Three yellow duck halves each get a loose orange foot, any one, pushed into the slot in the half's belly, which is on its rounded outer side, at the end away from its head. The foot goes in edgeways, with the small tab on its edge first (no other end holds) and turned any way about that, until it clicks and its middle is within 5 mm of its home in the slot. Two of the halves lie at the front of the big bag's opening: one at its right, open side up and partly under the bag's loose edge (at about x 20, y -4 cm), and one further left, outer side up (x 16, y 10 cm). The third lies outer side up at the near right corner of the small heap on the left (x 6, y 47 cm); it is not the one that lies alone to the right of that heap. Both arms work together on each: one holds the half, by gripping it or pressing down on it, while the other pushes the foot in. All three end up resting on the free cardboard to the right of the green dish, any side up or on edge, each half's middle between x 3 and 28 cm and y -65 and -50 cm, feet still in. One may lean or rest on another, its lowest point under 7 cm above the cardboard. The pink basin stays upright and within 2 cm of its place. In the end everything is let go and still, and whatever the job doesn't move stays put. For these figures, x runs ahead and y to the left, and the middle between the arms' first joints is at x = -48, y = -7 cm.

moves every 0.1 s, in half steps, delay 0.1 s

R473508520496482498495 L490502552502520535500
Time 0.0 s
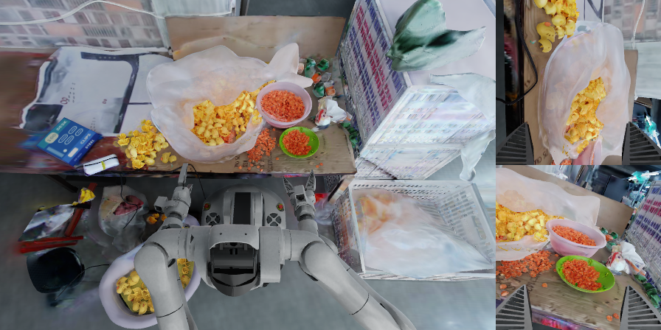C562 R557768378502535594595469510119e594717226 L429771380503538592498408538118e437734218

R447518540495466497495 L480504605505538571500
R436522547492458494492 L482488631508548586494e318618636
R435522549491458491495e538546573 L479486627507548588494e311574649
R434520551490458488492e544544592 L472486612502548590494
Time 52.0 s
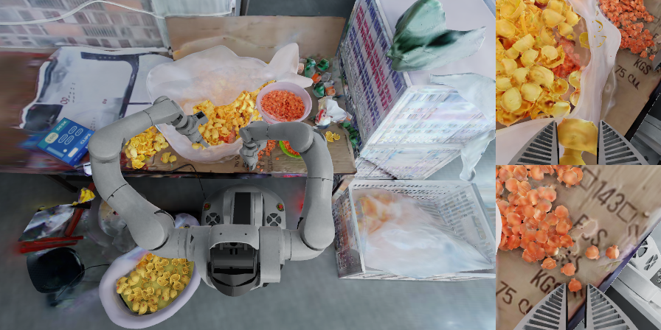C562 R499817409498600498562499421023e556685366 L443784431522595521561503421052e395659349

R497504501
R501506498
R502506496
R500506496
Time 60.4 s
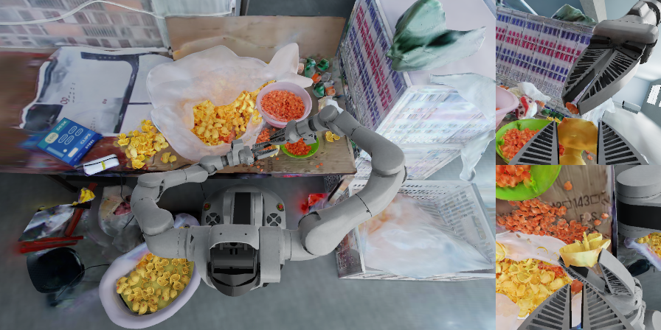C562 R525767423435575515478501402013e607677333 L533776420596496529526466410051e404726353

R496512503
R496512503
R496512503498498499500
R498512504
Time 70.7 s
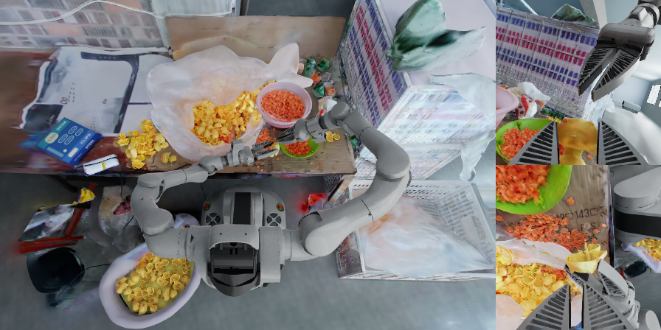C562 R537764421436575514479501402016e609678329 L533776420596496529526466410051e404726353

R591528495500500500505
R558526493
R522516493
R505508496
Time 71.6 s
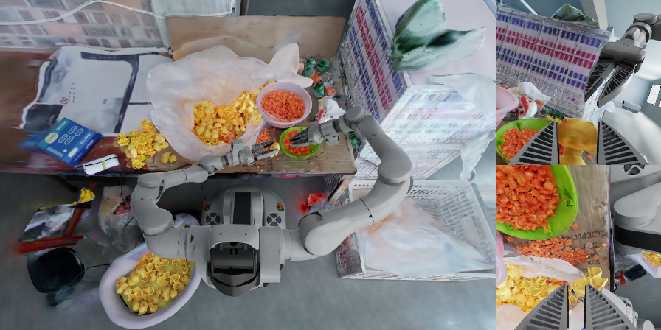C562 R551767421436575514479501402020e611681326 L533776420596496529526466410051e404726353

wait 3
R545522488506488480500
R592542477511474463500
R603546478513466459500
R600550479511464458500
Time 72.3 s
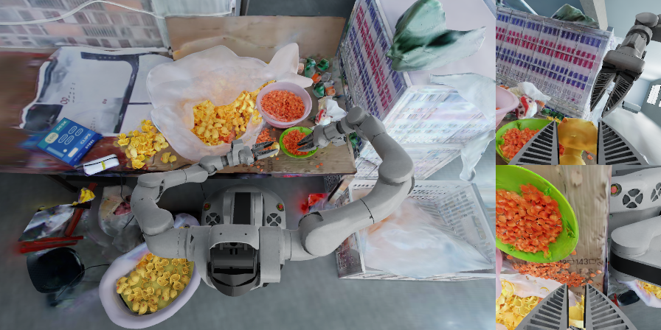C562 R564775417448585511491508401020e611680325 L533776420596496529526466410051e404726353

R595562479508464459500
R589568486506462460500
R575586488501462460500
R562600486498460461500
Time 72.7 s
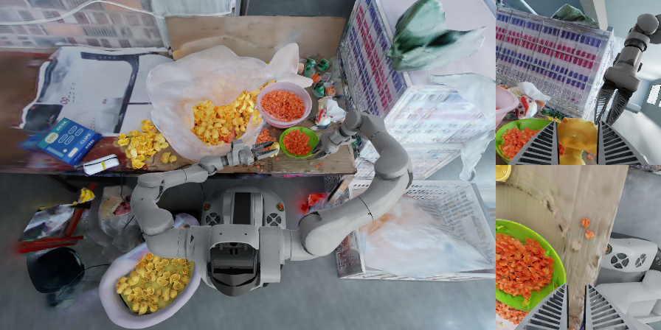C562 R584788412474596505521511403020e609679329 L533776420596496529526466410051e404726353

R536614488497462464500
R515624492493464467500
R501580494494480481500
R492530498498492495500
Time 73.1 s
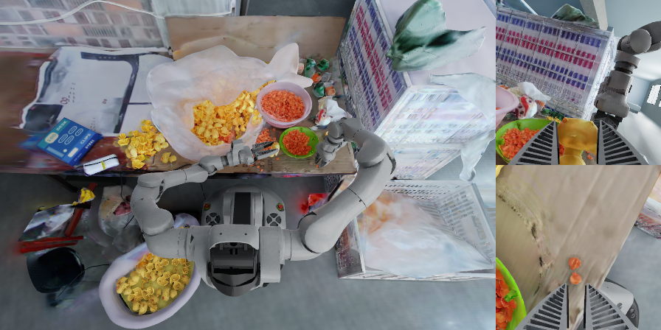C562 R592809410498600499545500411020e604681339 L533776420596496529526466410051e404726353

R495502504
R495500504
R497498505
R497498505
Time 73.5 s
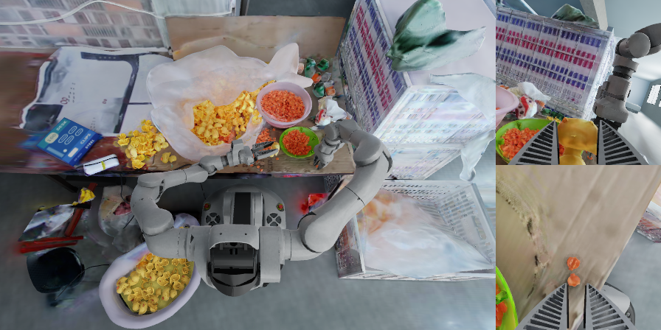C562 R592812410499600499547499412020e602683340 L533776420596496529526466410051e404726353

R498498504
R498498504
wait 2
R501504507500506500500
R502506508498510499500
R502510501498508499500
R500512496
R498512495
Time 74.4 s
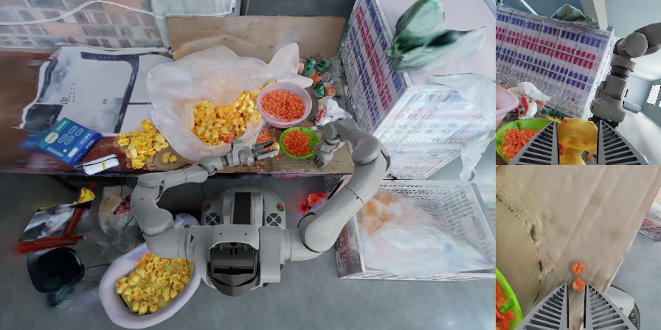C562 R592812412500600499543499410020e602683341 L533776420596496529526466410051e404726353

R497512496
R497510496
R496508498
R499506497
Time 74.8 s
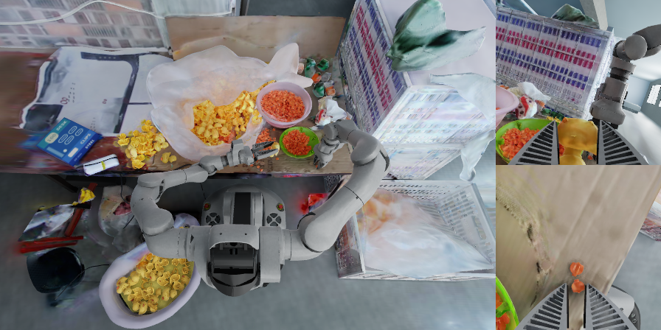C562 R592814412500600499543499410020e601684342 L533776420596496529526466410051e404726353

R499506497
R496504498
R497502496
R497502496
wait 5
R498502499
hold
hold
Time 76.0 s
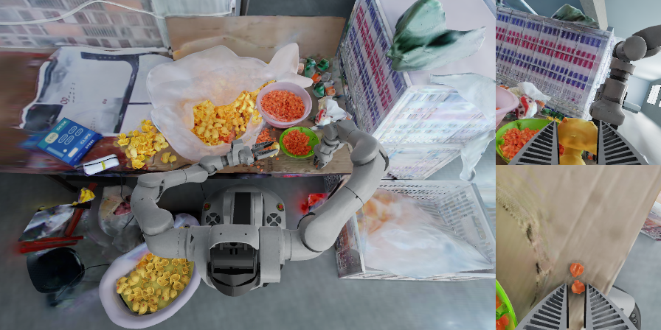C562 R592814412500600499543499410021e601685342 L533776420596496529526466410051e404726353

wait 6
R499502497497500501500
R499500497496500500500
hold
R499502497
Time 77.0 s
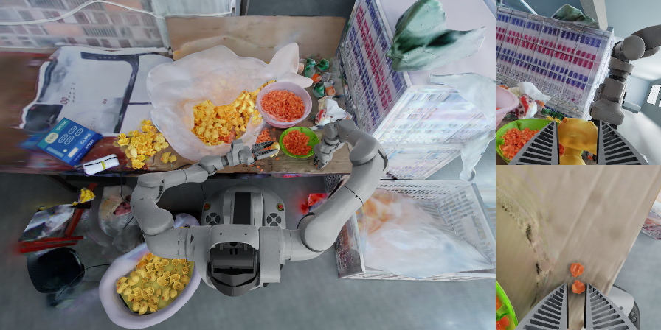C562 R592814412500600498542498409021e601685342 L533776420596496529526466410051e404726353

R499502497
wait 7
R499500497
R499498497
R498498495
R498500492
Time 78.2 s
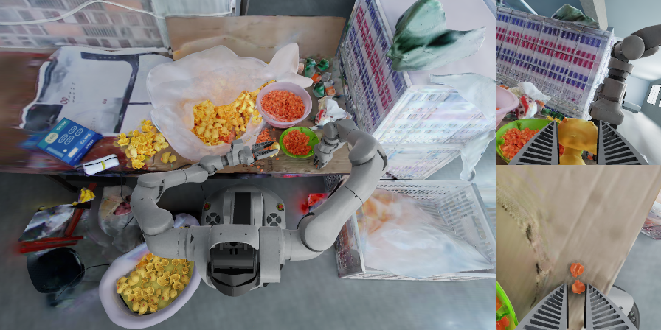C562 R592814412500600498543498410021e601685343 L533776420596496529526466410051e404726353

R501502494
R505504498
R505504498
R505502498
R505502498
R505502498
R505502498
R505502498
R505502498
R505502498
R505500498
R505498498
R510500498
R514500496
R513502498
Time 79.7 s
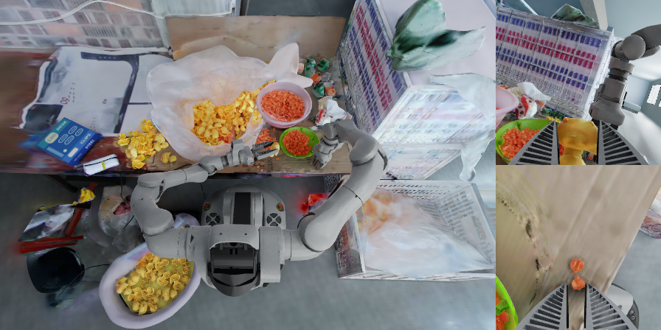C562 R591814411499600497543498410021e601685342 L533776420596496529526466410051e404726353

R510504498
R508504498
R508502498
R506502497
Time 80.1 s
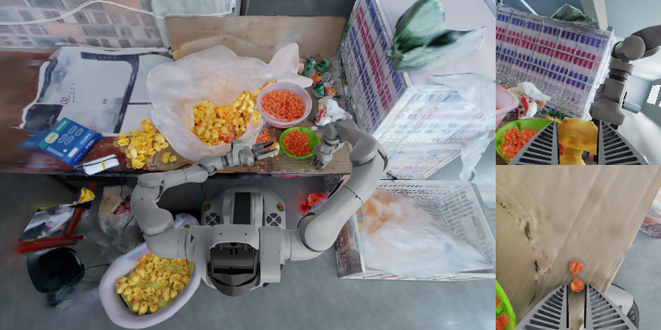C562 R592814411499600497543498410021e601685342 L533776420596496529526466410051e404726353

R506502497
R508502498
R508502498
R508502498
R506502497
R506504497
R508504498
R508504498501500498489
R506504497501500498489
R500500500500500500500
R500500500500500500504
hold
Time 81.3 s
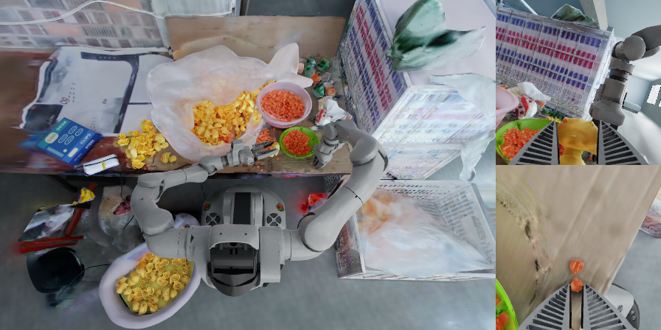C562 R591814411499600498543498410014e601685342 L533776420596496529526466410051e404726353

R501498498
R501496498
R503496499
R504496500
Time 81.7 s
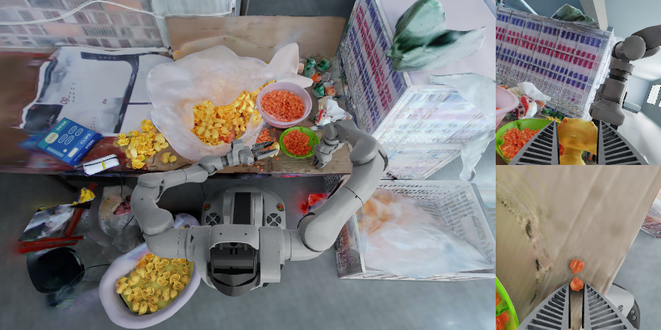C562 R591814411499600498543499410016e601685342 L533776420596496529526466410051e404726353

R504496500
R503496499
R503498499
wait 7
R500502500
hold
R500504500
hold
hold
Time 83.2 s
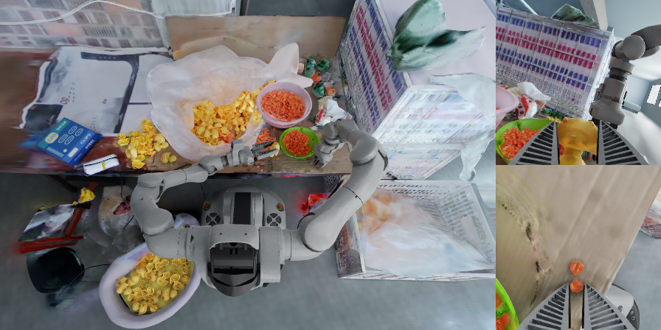C562 R592814412499600498543498410016e601685342 L533776420596496529526466410051e404726353

hold
hold
hold
R500502500
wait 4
R499502502502500501494
R499502502502500501494
R500500500
R505500498
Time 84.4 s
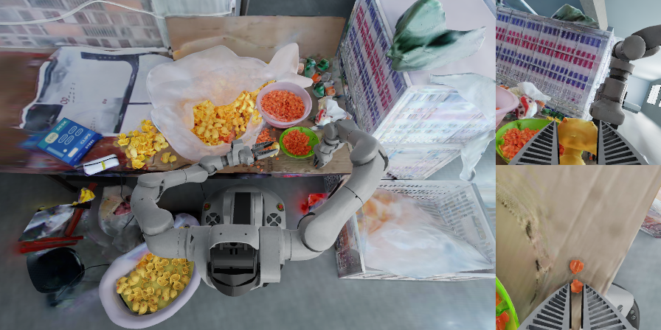C562 R591814412498600498543499410014e601685342 L533776420596496529526466410051e404726353

R506498497
R508498498499500497507
R507498499
R507500499
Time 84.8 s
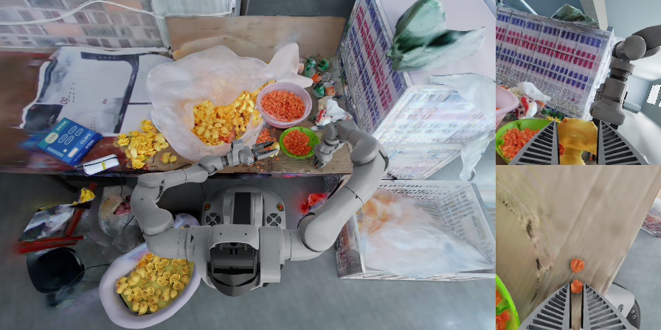C562 R591814411498600498543499410014e601685342 L533776420596496529526466410051e404726353

R508500498
R508500498
R506500497
R505500498
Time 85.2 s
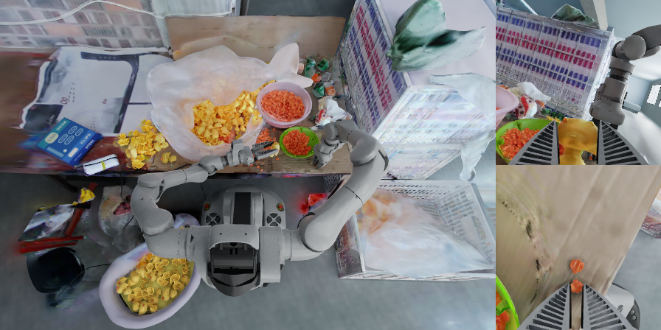C562 R591814411499600498543499410014e601685342 L533776420596496529526466410050e404726353

hold
hold
R500494500
R500490500
R499480502
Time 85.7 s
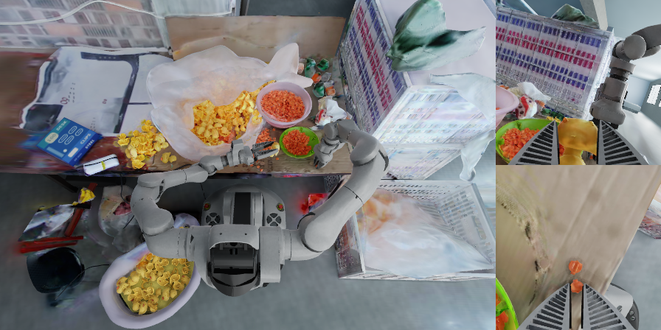C562 R592813411499600498543498410014e601684342 L533776420596496529526466410050e404726353

R500472500
R495432502504510509500
R489400503509520516500
R470388513513526523500
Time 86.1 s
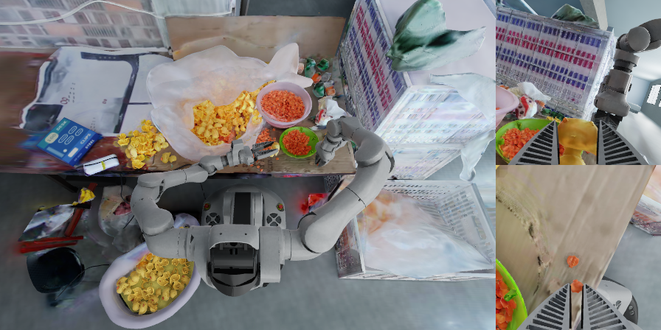C562 R592804410496600499539500408014e604680338 L533776420596496529526466410050e404726353

R450390516512528524500
R432404516511528526500
R418414517510528528500e524494451
R406428515507528529500e519504460
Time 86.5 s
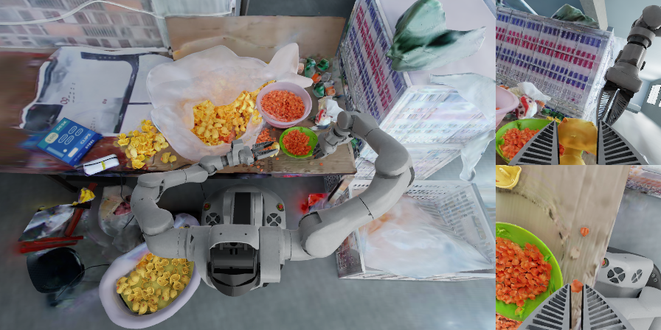C562 R581785412480598508520512403014e609674327 L533776420596496529526466410050e404726353

R397436518507528529500
R395444519505528528500
R394444520507526529500
R395448519505526530500
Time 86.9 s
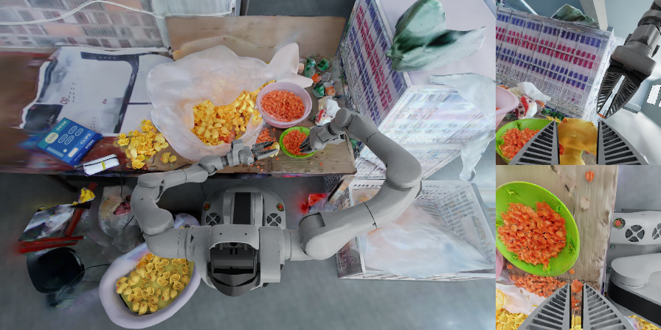C562 R561773415464592516497517401014e612674321 L533776420596496529526466410050e404726353

R392448519504526531500
R395456519502524530500
R395464519500522530500
R400494521498520529500
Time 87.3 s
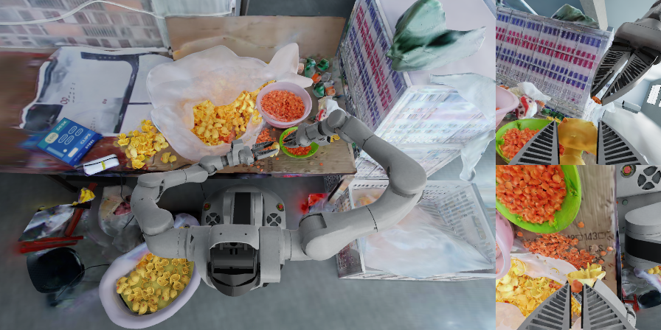C562 R539763419449582526476516404014e613676319 L533776420596496529526466410050e404726353

R405524524497518526500e495534527
R444526511497510514500
R482520495495504504500
R497502501
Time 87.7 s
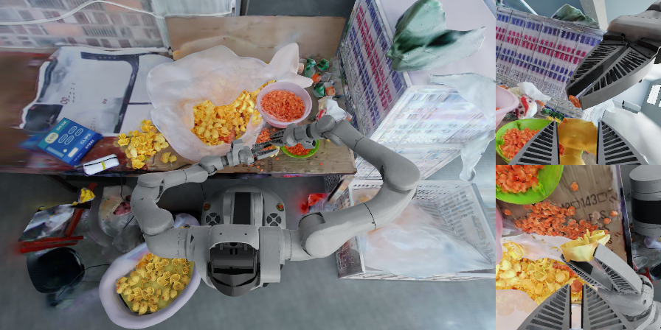C562 R525765422441575530465511407013e612680323 L533776420596496529526466410050e404726353

R496496503
R495496504
R495496504
hold
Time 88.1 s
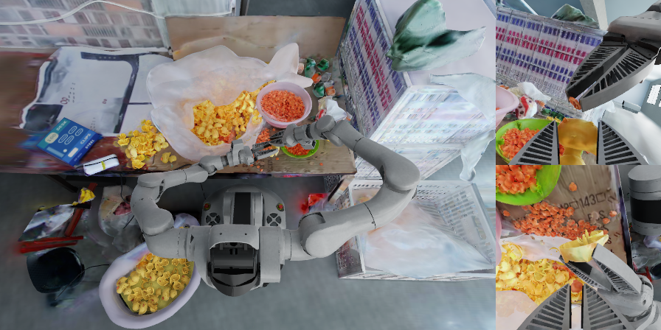C562 R525765422441575530465510407013e612680323 L533776420596496529526466410050e404726353

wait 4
R501506503
R503512504499498502500
R503512504
R500508500
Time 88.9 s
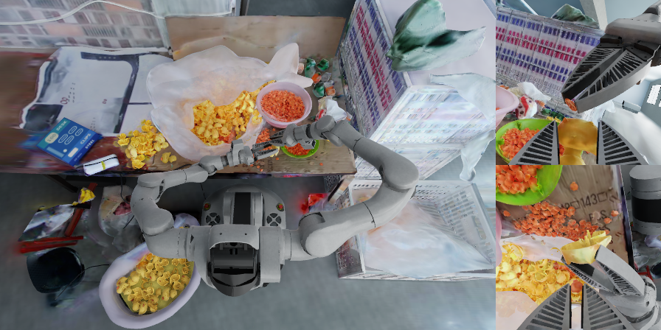C562 R525766423440574530465510407013e612680323 L533776420596496529526466410050e404726353

R500506500
R500508500
R500510500
R501510503499498502500
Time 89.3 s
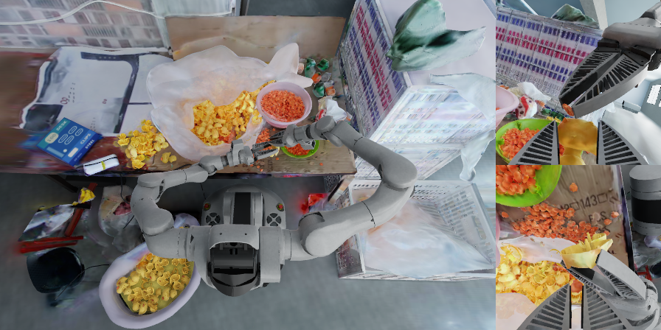C562 R525768423440574530465509407013e612681324 L533776420596496529526466410050e404726353

R503506504
R501504498
hold
hold
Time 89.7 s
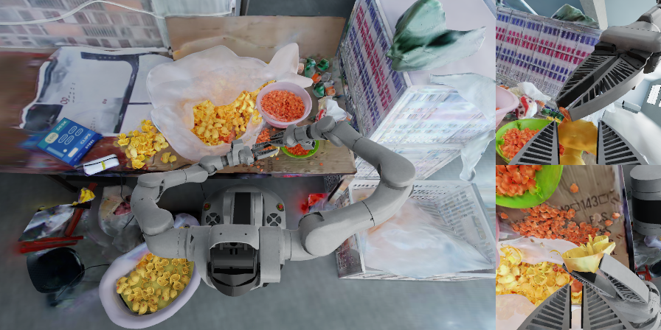C562 R525769424439574530465508407013e612681325 L533776420596496529526466410050e404726353

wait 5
R500504500
R500506500
R504506502
R506506501
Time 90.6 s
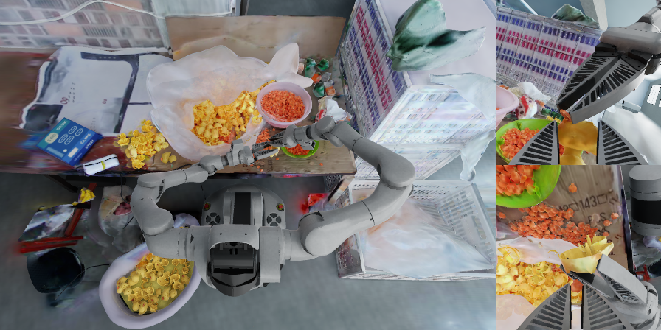C562 R525770423439574529466508406013e612682325 L533776420596496529526466410050e404726353

R506506501
R507506499
R507506499
R505506498
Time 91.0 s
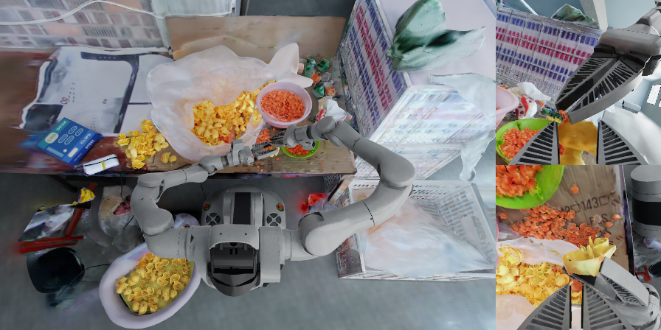C562 R526770424439573529466509406013e612682325 L533776420596496529526466410050e404726353

R505506498
R504506497
R504506497
R503504499
R503504499
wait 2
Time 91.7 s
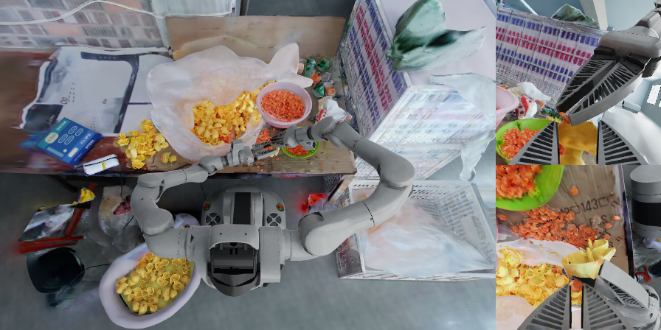C562 R526771424439574529466508406013e612682325 L533776420596496529526466410050e404726353

hold
R503500499
R504500500
R504500500
R503500499
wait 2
